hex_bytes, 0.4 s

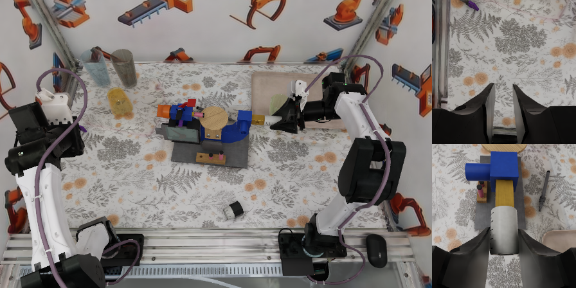R 193 750 506, -94 33 12, 11 -4 99, 32. L -371 722 405, -7 71 70, 99 0 10, 22. Camera 954, 2 87 49, 100 -2 0

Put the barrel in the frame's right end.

8168268417CA7FD800FFF800800800800800800C77
